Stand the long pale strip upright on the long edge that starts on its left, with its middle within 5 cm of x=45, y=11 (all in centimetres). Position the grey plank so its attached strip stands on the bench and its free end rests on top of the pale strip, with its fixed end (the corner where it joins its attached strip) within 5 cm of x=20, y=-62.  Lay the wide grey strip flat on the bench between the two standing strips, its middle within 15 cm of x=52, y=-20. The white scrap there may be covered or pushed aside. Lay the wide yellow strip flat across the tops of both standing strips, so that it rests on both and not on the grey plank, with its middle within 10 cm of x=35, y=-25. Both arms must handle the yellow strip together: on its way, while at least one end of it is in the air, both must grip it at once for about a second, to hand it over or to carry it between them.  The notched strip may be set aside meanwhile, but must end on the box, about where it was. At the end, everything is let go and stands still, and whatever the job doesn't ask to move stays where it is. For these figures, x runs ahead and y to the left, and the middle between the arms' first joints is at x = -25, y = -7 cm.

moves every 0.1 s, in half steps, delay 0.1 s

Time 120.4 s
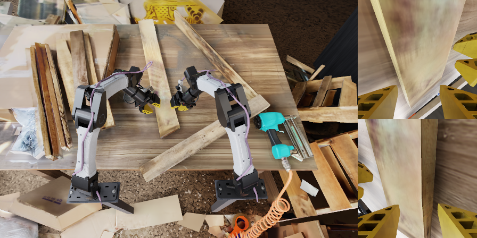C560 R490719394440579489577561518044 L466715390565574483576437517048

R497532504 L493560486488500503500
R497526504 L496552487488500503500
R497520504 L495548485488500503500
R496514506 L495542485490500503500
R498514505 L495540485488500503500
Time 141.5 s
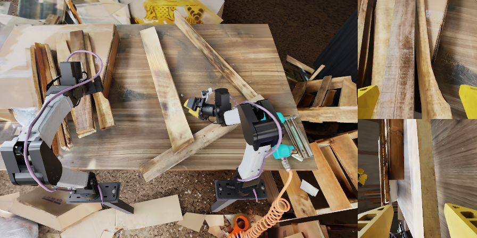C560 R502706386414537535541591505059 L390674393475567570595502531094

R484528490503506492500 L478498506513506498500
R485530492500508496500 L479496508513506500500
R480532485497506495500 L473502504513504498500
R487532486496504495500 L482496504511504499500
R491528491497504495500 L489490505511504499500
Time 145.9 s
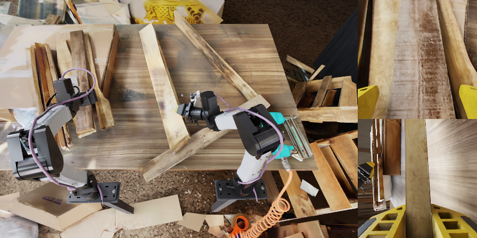C560 R491703380418545535551586507022 L380692394479565573596499529094

R477446520509504458490 L496508511
R474448519510502457490 L497508508
R470448521510502457490 L498512505
R468450525510502457490 L500514504
R463456529512500456490 L499514503
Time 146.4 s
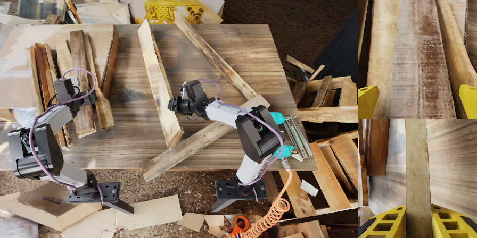C560 R484697383434565537573566514022 L379693396478563575596499529094

R461462530512500456490 L501510502
R459464531513500458490 L500504500
R459464529513500458490
R459466529516498459490
R457466530516498459490
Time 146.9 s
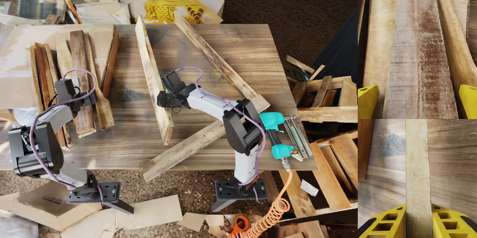C560 R474695389455579541589540521022 L379694396479564574596499528094

R456466533516498459490
R452466534516498459490
R450468540517496461490
R451468541517496463490
R470466530513496476490
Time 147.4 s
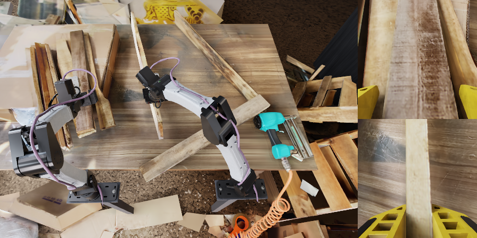C560 R462696396478586546596511526022 L379694396479564574596499528094

R481474525513498485490
R488474521512498492490
R484478526512498497490
R483480524511500499490
R490482516510500502490
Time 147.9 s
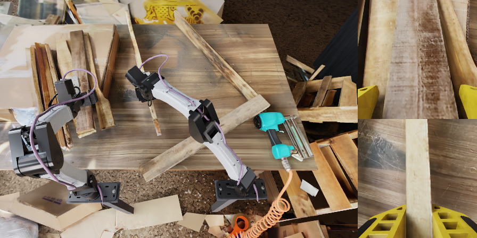C560 R457700401487586549596499528022 L379694396479564574596499528094

R495478507509500505490
R497478504510500506490
R498476501508500507490
R499466498509500509490
R500454496507500510490
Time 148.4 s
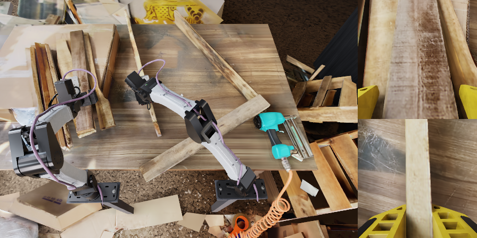C560 R456707403488585552596496528022 L379694396479564574596499528094

R501458497507500510490
R498456501507500510490
R498456501507500510490
R496456502506500508490
R496456502506500508490
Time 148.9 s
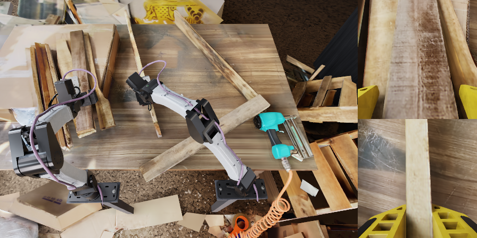C560 R457707402487584552596497529022 L379694396479564574596499528094

R496456502506500508490
R496456502506500508490
R496458502506500508490
R495458503505500506490
R495460504505502506490
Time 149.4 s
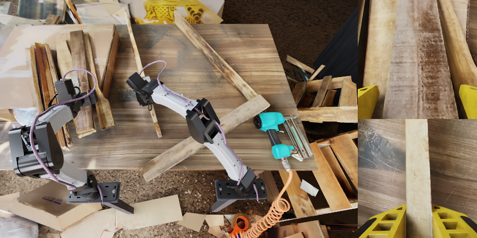C560 R457707402487584552596497529022 L379694396479564574596499528094

R495460504505502506490
R495462504505502506490
R494462505505502506490
R493468508508502507490
R492476511508502507490
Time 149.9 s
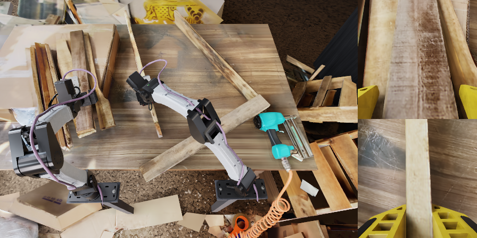C560 R457705401487585551596497529022 L379694396479564574596499528094

R490480512508502507490
R489482514508502507490
R489484514508502507490
R489484514508502507490
R491484513508502507490
R491484513507502505490
R491486513507502505490
R493486512507502505490
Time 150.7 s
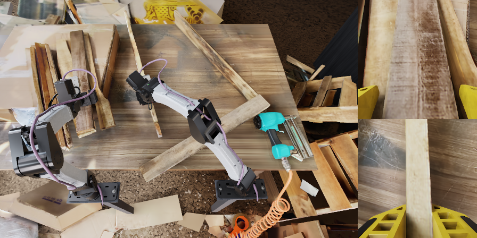C560 R457704401486585551596498529022 L379694396479564574596499528094

R493486512507502505490
R494488510506502504490
R495490509505502502490
R499492507
R498492505
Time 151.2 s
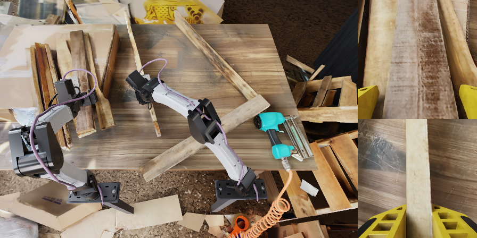C560 R456703401485584553596499529022 L379694396479564574596499528094

R502498504
hold
hold
R504502500
R505502502
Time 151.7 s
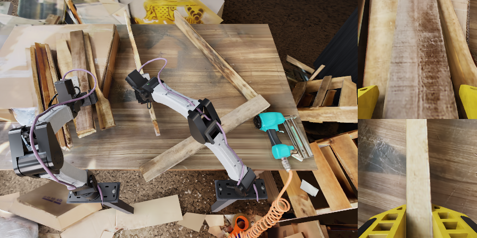C560 R456702402484583554596500528022 L379694396479564574596499528094

R505504502
R504504500
R506506499
R506506499
R504514500499500498490
R504522500502500499490
R504520500
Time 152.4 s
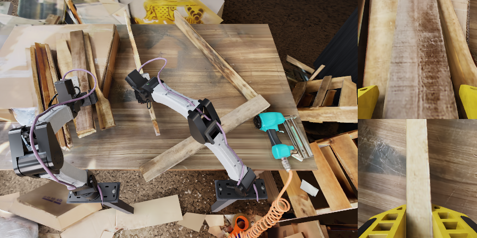C560 R455702402484582555596500528022 L379694396479564574596499528094

R504526498
R504526498
R503526496502500499490
R503530496
R502530495
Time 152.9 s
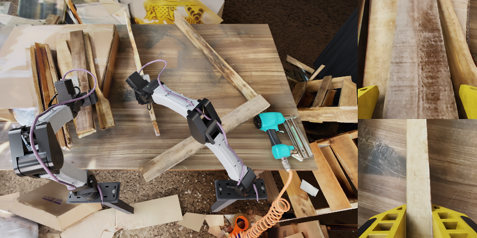C560 R455704403484581556596500528022 L379694396479564574596499528094

R502528495502500499490
R504524494
R504520494
R506514495
R506512495
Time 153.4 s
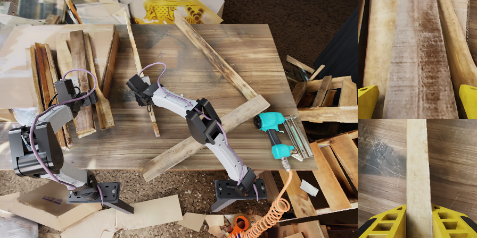C560 R455707403483580558596499528022 L379694396479564574596499528094

R506512495
R505512493
R505512493
R505512493
R505512493
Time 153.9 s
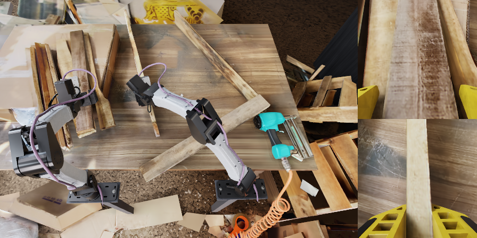C560 R455707403483579559596500528022 L379694396479564574596499528094

R506512495
R505512496
R504512494
R505512496
R505512496496500497538 L500500500500500500460
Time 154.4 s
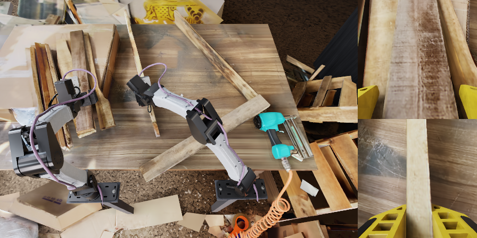C560 R455707403483579559596500528022 L379694396479564574596499528094

R505512496496500497538 L500500500500500500460
R505516491494498496531 L500500500500500500460
R509548478483496488500 L500500500500500500460
R513576472477494485500 L500500500500500500460
R513578472476494483500 L500500500500500500460
